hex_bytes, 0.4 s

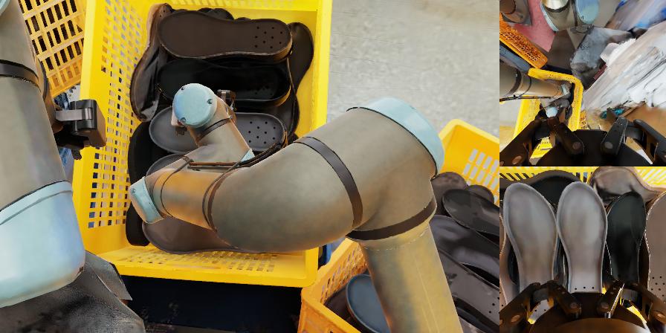R -45 937 870, 16 80 57, 11 -59 80, 88. L -219 423 366, -22 88 41, -97 -15 -18, 88. Camera 1457, 0 78 63, 100 0 0

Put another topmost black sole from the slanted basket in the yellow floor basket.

8007FE8A5800800800000800800800800800800000
